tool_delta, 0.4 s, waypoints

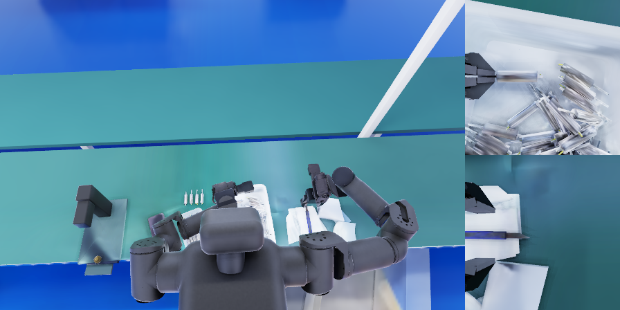R 340 1196 462, -1 100 0, 100 1 4, 58. L -44 1245 484, 5 100 7, 28 5 -96, 3. Camera 1290, -2 85 52, 100 2 0

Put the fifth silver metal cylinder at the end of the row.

R500500500500500500501 L491475431512506552497
